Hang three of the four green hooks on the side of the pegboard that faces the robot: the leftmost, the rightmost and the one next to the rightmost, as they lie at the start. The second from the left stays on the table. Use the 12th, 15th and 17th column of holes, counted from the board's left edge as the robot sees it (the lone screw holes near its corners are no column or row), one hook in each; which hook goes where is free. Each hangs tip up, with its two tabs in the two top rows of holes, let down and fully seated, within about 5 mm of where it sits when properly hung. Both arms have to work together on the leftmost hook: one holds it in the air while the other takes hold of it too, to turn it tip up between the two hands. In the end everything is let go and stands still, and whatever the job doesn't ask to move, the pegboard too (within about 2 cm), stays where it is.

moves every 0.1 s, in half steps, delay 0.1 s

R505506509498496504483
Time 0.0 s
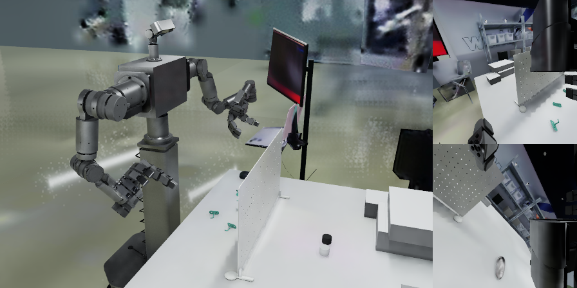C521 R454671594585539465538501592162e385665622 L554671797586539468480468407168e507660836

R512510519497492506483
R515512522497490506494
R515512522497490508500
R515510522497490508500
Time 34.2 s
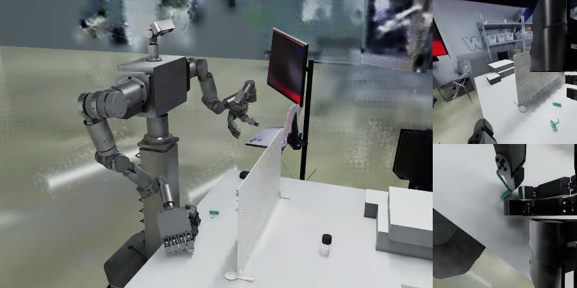C521 R476752630519589541548456576007e406664642 L554671797586539468480468407168e507660836

R500498500500500500508
R500498500500500500508
R500498497
R499498496
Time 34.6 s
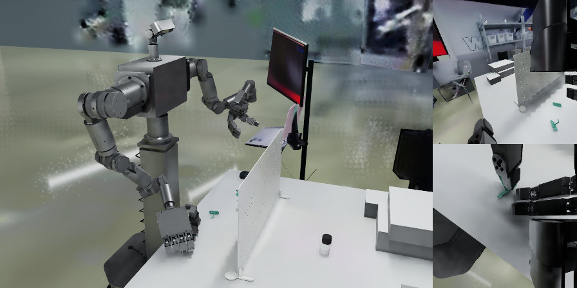C521 R476752630518589541548455576016e406664641 L554671797586539468480468407168e507660836

R500496494500500500508
R500494492500500500508
R499496487
R498498486
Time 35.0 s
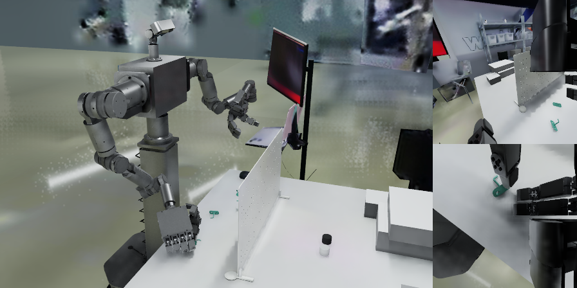C521 R477750629519589541547455576024e405665640 L554671797586539468480468407168e507660836

R498500483
R498500483e499504473
R498492480e494506467
R498484474
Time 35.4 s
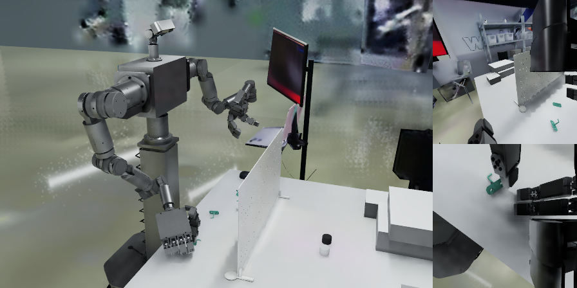C521 R476750625518589541547455576024e404666635 L554671797586539468480468407168e507660836

R498466480500500500513
R498452486500500500513
R500444492
R500442497
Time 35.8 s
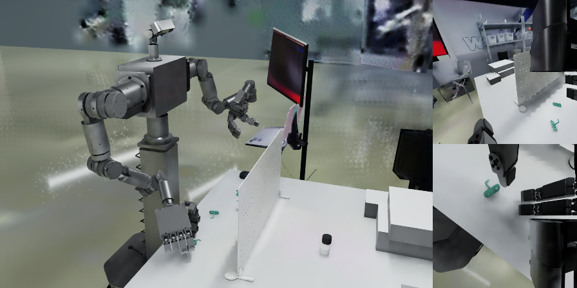C521 R476742622518589541547456576038e401667631 L554671797586539468480468407168e507660836

R500466500
R500492500
hold
hold
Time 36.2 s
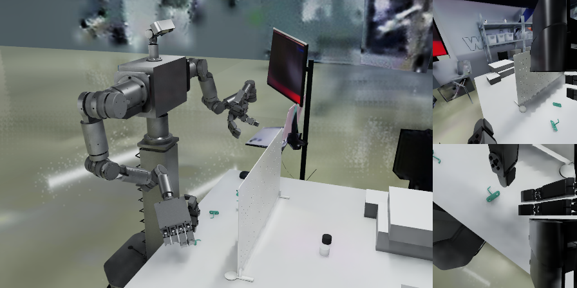C521 R476737622518589541547455576038e398667627 L554671797586539468480468407168e507660836

hold
R500498503499484499506
R500496506497468497506
R494496505496464498508
R493498504496464498506
R496498504496464498508
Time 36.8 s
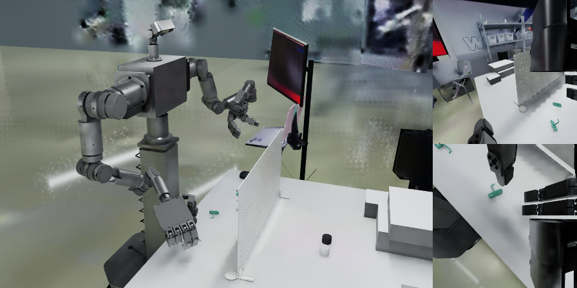C521 R476736623509590543526456586051e392666619 L554671797586539468480468407168e507660836

R496498504496464498506
R496498504496464498508
R496498504496464498506
R497498503496464498509
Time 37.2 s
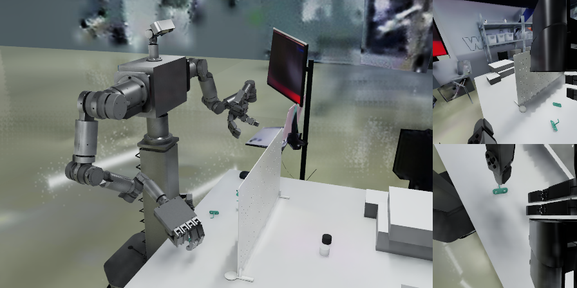C521 R475736625499591541501459591065e388663607 L554671797586539468480468407168e507660836

R497500503494464497506
R497500503494464497500
R497500503496464498500
R499500501496464498500
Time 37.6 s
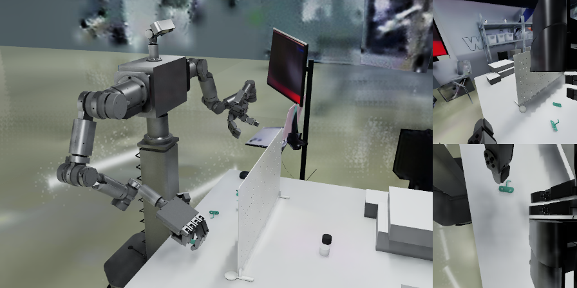C521 R474736627489592537475461589072e386658596 L554671797586539468480468407168e507660836

R499500501494464497500
R499500501494464497500
R499500501494464500500
R499500501496464498500
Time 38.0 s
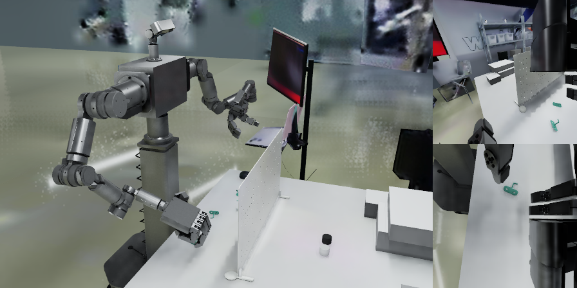C521 R474736628481593530451464579072e388653587 L554671797586539468480468407168e507660836

R499500501494464497500
R499504501493464498500
R501504501494464497500
R500502500494462497500
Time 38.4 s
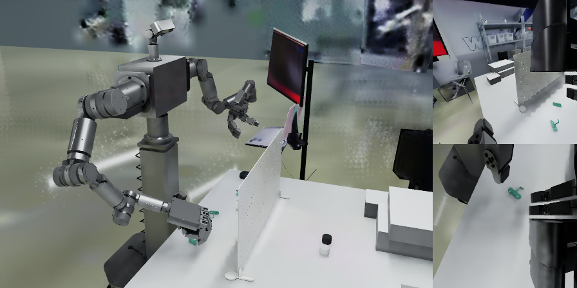C521 R474736630476594522430467564072e393648579 L554671797586539468480468407168e507660836

R500502500494462497500
R501504501494464497500
R501504501494464497500
R503502500496480498500
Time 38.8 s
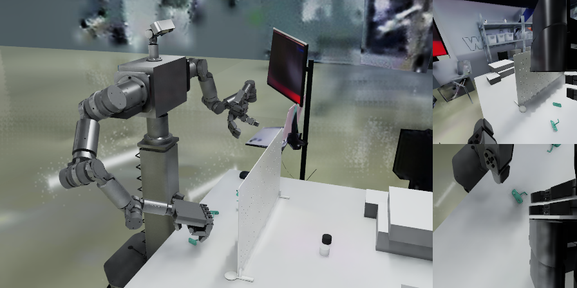C521 R473737632473595512415470542072e401643574 L554671797586539468480468407168e507660836

R503502497496482498500
R498502504499474499500
R504502502497478497500
R504502502497480497500
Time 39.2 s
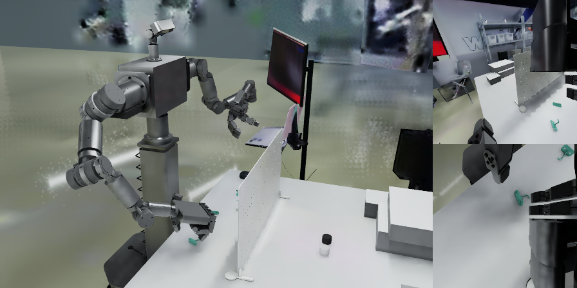C521 R473738631472596506409471530072e408640573 L554671797586539468480468407168e507660836

R501502504496478498500
R501502501496480498500
R500502503499484499500
R501502501499484499500
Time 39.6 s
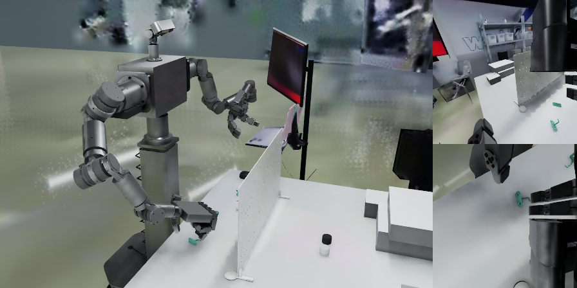C521 R473738632472596501406472519072e414639573 L554671797586539468480468407168e507660836

R501502504499484499500
R501502504497484497500
R500504503499482499500
R501502501499488499500
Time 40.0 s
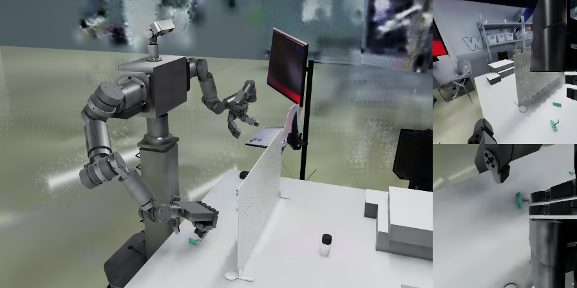C521 R473739633473596497404473506072e420638574 L554671797586539468480468407168e507660836

R501502501497488500500
R498502504497484500500
R501502504497484497500
R501502504499484499500
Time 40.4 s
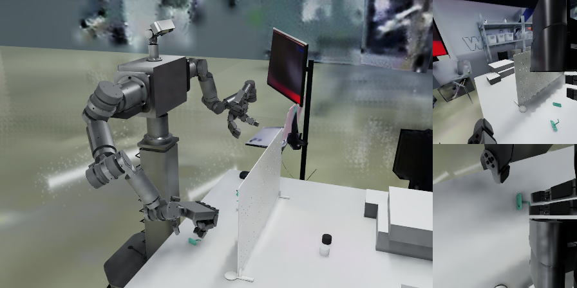C521 R473739633474596492403474498072e424637575 L554671797586539468480468407168e507660836

R500502503500486500500
R501500501500494500500
hold
hold
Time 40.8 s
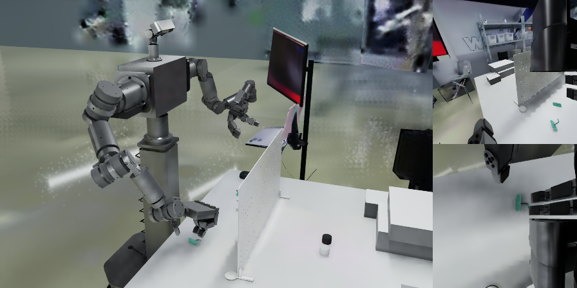C521 R473740634475596490404474491072e427637576 L554671797586539468480468407168e507660836

hold
hold
R499502499
R497504500
R496504501
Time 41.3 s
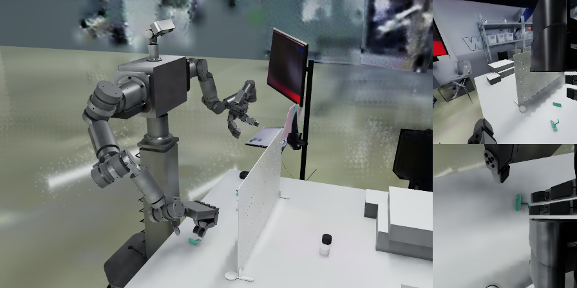C521 R473740634475596490404474491072e427637576 L554671797586539468480468407168e507660836

R497504500
R499504501499498499500
R496504501
R496504501
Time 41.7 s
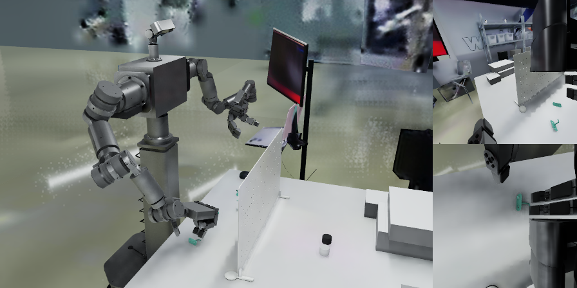C521 R473741634476596490404475490072e427638577 L554671797586539468480468407168e507660836

R497504500
R497504500
R497504500
R497504500
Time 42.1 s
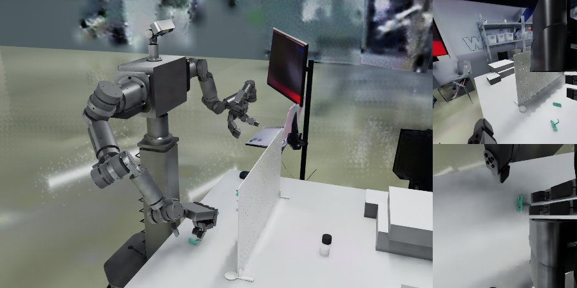C521 R472741634476596490404475490072e427638577 L554671797586539468480468407168e507660836

R496504501500498500500
R497504503
R499504501
R497504500
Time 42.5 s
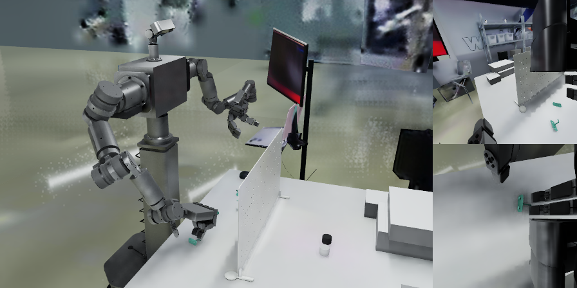C521 R472742634476596489404475489072e427639577 L554671797586539468480468407168e507660836

R496504501
R497502500
R499502499
R499504499
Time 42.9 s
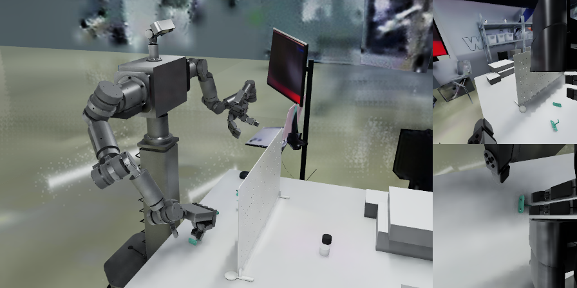C521 R471743634476596489404475489072e427639578 L554671797586539468480468407168e507660836

R499504499
R497504497
R497504497
R496504498
